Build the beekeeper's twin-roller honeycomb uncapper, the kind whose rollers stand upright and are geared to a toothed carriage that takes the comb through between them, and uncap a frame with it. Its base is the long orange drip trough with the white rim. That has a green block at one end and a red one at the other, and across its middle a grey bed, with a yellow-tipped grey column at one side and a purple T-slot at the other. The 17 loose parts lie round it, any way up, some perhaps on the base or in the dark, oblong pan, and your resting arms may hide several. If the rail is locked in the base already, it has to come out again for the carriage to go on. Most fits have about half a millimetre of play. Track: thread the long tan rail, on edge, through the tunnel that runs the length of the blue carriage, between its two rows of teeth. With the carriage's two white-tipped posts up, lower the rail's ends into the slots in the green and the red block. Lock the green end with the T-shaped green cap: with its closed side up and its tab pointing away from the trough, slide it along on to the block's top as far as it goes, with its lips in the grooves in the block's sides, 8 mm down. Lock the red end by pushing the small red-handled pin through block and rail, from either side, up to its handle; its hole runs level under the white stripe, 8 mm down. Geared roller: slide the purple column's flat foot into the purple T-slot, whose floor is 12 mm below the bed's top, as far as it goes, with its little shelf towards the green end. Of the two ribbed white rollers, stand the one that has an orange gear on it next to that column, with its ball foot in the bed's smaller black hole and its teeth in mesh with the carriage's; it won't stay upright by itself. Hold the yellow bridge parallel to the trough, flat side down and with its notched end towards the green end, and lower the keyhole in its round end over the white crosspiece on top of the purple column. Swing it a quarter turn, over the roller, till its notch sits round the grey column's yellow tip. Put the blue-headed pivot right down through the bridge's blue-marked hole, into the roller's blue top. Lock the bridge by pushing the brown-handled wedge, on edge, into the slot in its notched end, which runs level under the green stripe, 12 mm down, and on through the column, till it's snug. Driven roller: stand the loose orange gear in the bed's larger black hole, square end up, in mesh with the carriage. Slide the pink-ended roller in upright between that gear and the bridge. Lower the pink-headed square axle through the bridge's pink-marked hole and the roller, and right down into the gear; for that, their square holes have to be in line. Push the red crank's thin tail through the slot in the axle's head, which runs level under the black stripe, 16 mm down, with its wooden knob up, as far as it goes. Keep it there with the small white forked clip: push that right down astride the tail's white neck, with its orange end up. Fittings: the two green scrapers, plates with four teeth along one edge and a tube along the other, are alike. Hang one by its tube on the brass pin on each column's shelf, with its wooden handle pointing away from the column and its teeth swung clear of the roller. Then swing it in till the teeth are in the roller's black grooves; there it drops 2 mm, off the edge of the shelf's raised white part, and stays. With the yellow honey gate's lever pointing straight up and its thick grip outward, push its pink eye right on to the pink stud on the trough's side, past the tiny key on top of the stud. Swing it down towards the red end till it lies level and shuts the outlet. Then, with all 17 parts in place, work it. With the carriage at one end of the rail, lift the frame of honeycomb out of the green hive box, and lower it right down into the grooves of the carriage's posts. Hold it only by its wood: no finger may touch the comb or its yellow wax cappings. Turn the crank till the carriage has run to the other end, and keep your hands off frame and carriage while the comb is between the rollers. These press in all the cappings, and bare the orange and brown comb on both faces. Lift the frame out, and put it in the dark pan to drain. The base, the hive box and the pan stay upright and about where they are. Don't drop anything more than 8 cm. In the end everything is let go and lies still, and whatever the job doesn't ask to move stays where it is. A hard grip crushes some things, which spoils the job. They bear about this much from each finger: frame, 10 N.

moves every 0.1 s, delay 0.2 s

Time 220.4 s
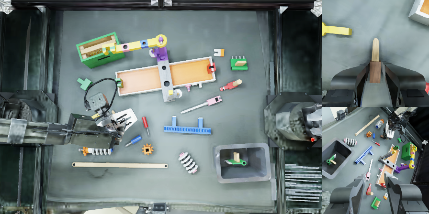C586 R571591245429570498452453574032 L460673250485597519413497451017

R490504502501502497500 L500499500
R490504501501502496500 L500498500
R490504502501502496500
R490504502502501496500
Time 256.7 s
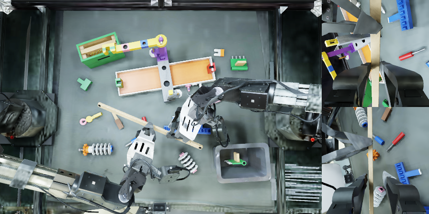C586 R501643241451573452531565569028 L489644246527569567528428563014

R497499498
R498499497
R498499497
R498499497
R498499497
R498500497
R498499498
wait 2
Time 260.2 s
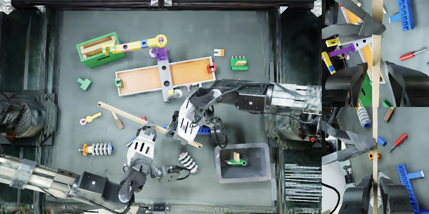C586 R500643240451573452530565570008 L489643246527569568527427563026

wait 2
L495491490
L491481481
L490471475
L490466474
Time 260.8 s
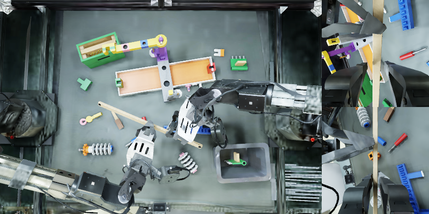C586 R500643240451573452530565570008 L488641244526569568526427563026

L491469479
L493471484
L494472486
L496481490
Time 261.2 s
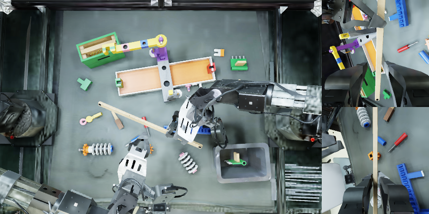C586 R500643240451573452530565569008 L485630237527569568527427563026

L498491494
R501485505502500504493 L499498497
R502471509504499508493 L500500497
R501470509504499509493 L500500497
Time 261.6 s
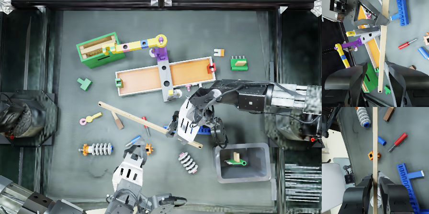C586 R500642241451573452530565570008 L484625235527569568526427563026

R504466508505498510493 L500500498
R508463508507496510493 L500501498
R510458508509495512493 L500501498
R512457507510494512493 L500501498
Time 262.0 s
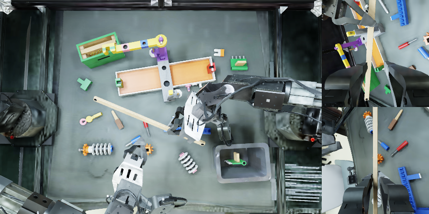C586 R502631243444570455522564573008 L484625235527569567527427563026

R515458506510494512493 L500501498
R515463504510494510493 L500501498
R517464504511494510493 L500501498
R520464503512494511493
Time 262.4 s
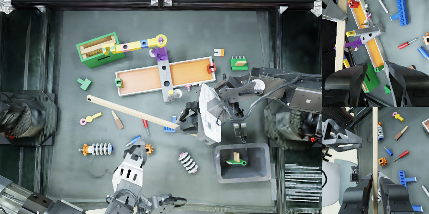C586 R507617245438567459509558581008 L484625235527569567527427563026

R518469503511495510493
R519471502512494509493
R522471502513493509493
R519476502511495507493
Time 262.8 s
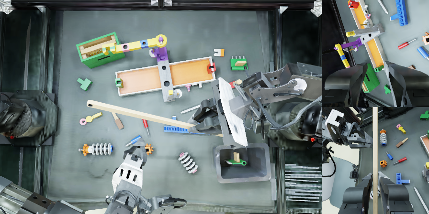C586 R515605245433565463497547588008 L484625234527569567527428563026

R522477502512495507493
R526477501515494508493
R520482501512495506493
R522483501513495506493
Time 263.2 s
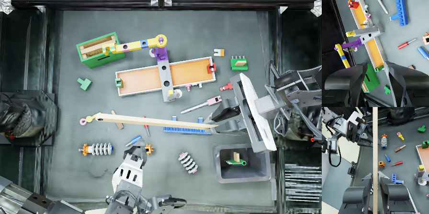C586 R524596244429563468486532594008 L484625234527569567527428563026

R527482501516494506493
R521487501512495505493
R523488501514495505493
R528488502517494505493
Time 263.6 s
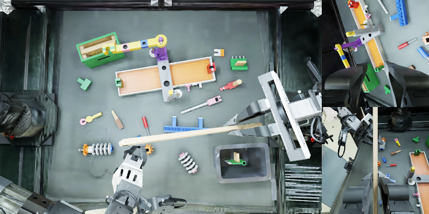C586 R533590243426562473479517596008 L484625234527569567527428563026

R534487501520493505493
R535490502521493504493
R535494502521493503493
R535497502522493502493
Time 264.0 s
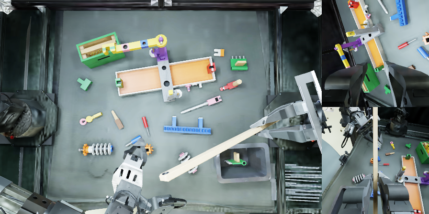C586 R545585243423562482472494596008 L484625234527569567527428563026

R535501503522492500493
R532502504521493499493
R520503504514495499493
R516505503512495498493
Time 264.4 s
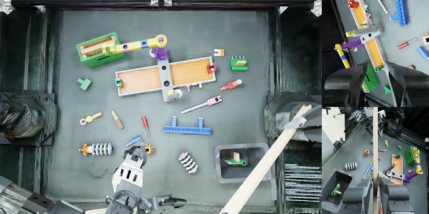C586 R559585244423563492466470589008 L484625234527569567527428563026

R514507507512496497493
R513507506512496497493
R510507505510496497493
R505504503507497497493
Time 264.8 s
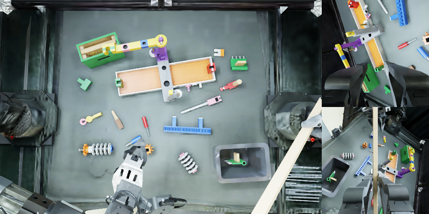C586 R566586244424565497462459583008 L484625234527569567527428563026

R501506503506497496493
R500508502506497495493
R499508502506496495493
R499508502506496495493
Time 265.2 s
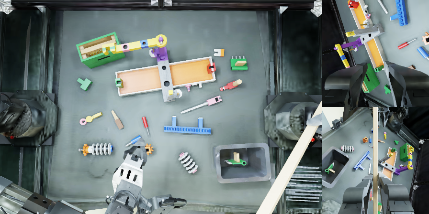C586 R569588245426567498458455579008 L484625234527569567527428563026

R499509503505497495493
R498509503505497495493
R497507503505497495493
R496505503504498496493
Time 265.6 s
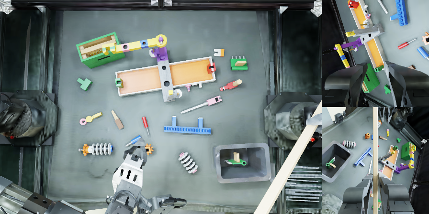C586 R570590245428570499453454575008 L484625234527569567527428563026

R495504502502499497493
R495503502
R495503503
R494502503
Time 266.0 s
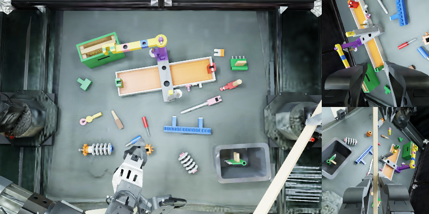C586 R570591245430571499452453574008 L484625234527569567527428563026

R494502502
R494503502
R495502502
R495502501
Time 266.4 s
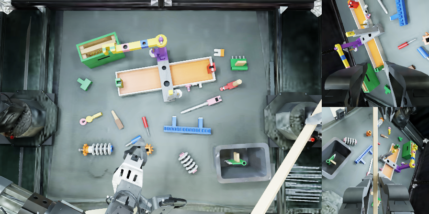C586 R570591245430571499452453574008 L484625234527569567527428563026

R495502501
R495502501
R494502501
R494502501
R494502502
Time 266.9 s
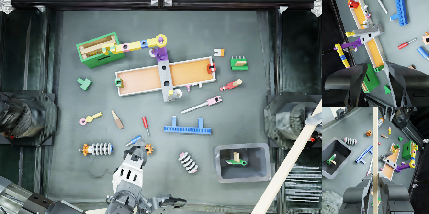C586 R570591245430571499452454574008 L484625234527569567527428563026

R494502501
R494502502
R494502502
R494502502
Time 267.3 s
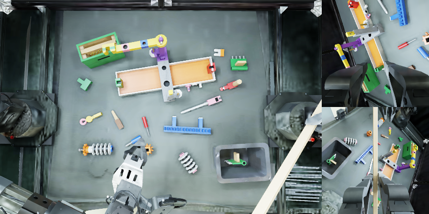C586 R570591245430571499452454574008 L484625234527569567527428563026

R494502502
R494502502
R494502502
R494502502
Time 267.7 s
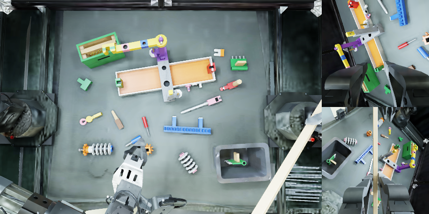C586 R570591245430571499452454574008 L484625234527569567527428563026

R494502502
R495502502
R495502502
R494502501
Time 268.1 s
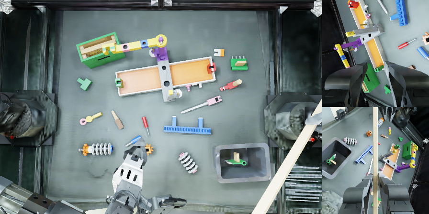C586 R570591245430571499452453574008 L484625234527569567527428563026

R494502501
R494502501
R494502502
R494502501
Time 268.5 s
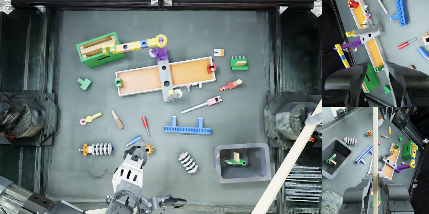C586 R570591245430571499452453574008 L484625234527569567527428563026

R494502502
R494502502
R494502502
R494502502
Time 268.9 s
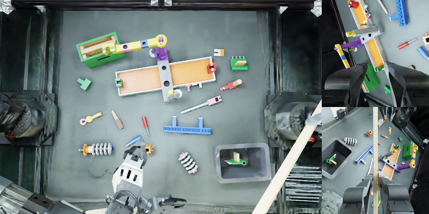C586 R570591245430571499452454574008 L484625234527569567527428563026

R494502502
R494502502
R494502501
R494502501
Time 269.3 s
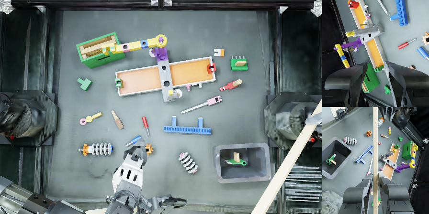C586 R570591245430571499452453574008 L484625234527569567527428563026

R494502501 L502512501494501502500
R494502501 L504524501488502505500
R494502502 L506533504484502506500
R494502502 L506536506481501506500
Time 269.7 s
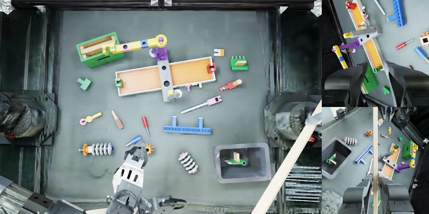C586 R570591245430571499452454574008 L485628233527573562531432567026

R494502502 L506535504480500505507
R494502502 L506534501479500504507
R494502501 L506531500479499502508
R494502501 L507529499478498500505
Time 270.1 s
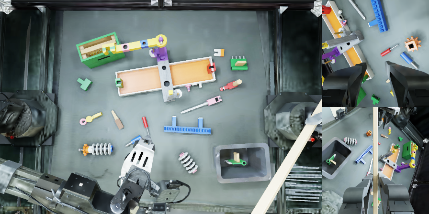C586 R570591245430571499452453574008 L488640234523587543536451580032

R494502501 L509525499478496498507
R494502502 L510522500479495497505
R494502502 L512518502480494496507
R494502502 L514515503480494494505
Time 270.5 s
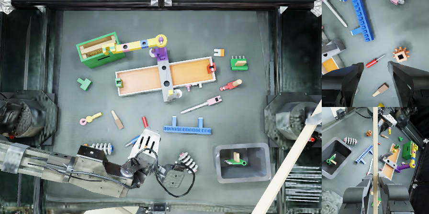C586 R570591245430571499452454574008 L491648234523595520533473590041

R494502502 L517512505481492493505
R494502502 L518511507481491492500
R494502502 L520509511483490491500
R494502501 L521508514484489490500
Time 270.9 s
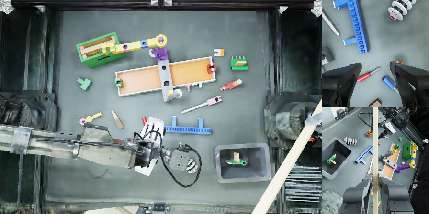C586 R570591245430571499452453574008 L497652235531595501524492597047

R494502501 L521508516486488490500
R494502501 L519508516489488491500
R494502501 L516506515491490492500
R494502502 L509505509494494495500
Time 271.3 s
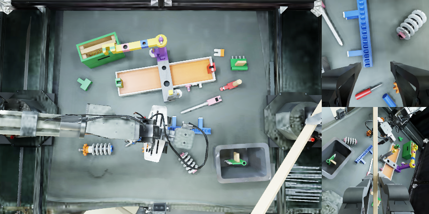C586 R570591245430571499452454574008 L505655240543590490511505599047

R494502502 L507507506496496498500
R496501501 L506509504498497499500
R497500502 L507508503498497498500
R496500501 L507506504498497498500
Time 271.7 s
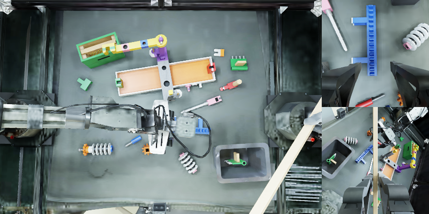C586 R570592245430572499451454574008 L507657242546588488507510599047

R496500501 L506505505498498498500
R496500501 L506504504
R496500501 L506504503
R496500501 L506504502
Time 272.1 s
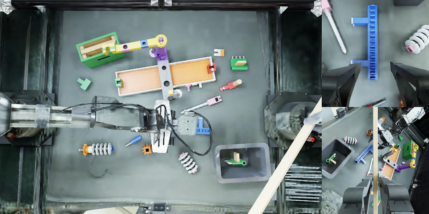C586 R570592246430572499451454574008 L509660243548587488506511599047

R496500501 L505502502
R496500501 L504499502
R496500502 L504497502
R496500501 L504497502
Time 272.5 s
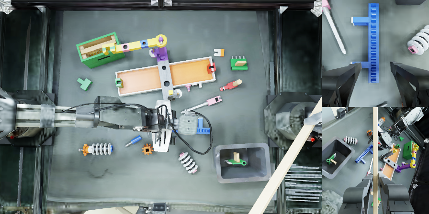C586 R570592246430572499451454574008 L509662242547587488505511599047

R496500501 L504497502
R496500502 L503497502
R496500501 L502498502
R496500501 L502498502
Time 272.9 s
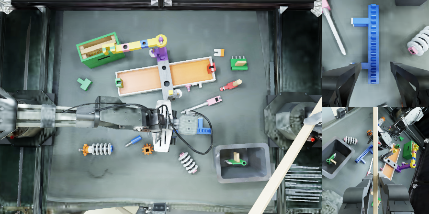C586 R570592246430572499451454574008 L510661242548587488505511599047

R496500501 L502498502
R496500501 L502498502
R496500501 L502498502
R496500501 L502498502
R496500502 L502498502
R496500502 L502498502
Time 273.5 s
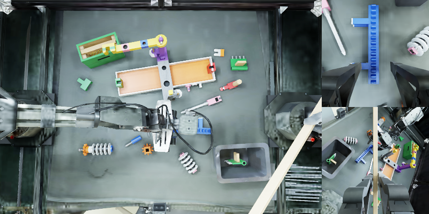C586 R570592245430572499451454574008 L510661242548587488505511599047

R496500502 L502498502
R496500501 L501499502
R496500501
R496500501
